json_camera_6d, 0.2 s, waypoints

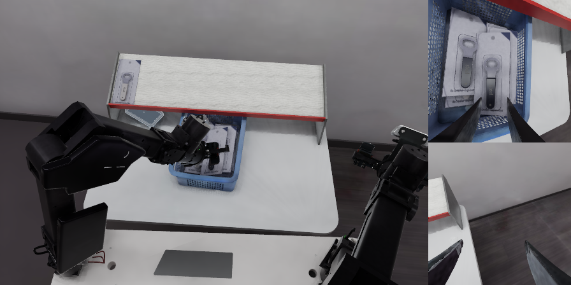R 426 35 867, 38 -34 86, 89 39 -24, 88. L -14 40 1004, 39 11 91, 92 -12 -38, 35. Camera 943, 1 -55 -83
{"right": {"position": [0.426, 0.035, 0.867], "rotation": [0.253, -0.856, -0.450, 0.888, 0.390, -0.242], "gripper": 0.088}, "left": {"position": [-0.014, 0.040, 1.004], "rotation": [-0.074, -0.986, 0.146, 0.917, -0.125, -0.380], "gripper": 0.035}}

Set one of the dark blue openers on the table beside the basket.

{"right": {"position": [0.426, 0.036, 0.867], "rotation": [0.250, -0.857, -0.450, 0.887, 0.389, -0.249], "gripper": 0.088}, "left": {"position": [-0.012, 0.039, 1.002], "rotation": [-0.066, -0.987, 0.145, 0.912, -0.119, -0.393], "gripper": 0.036}}
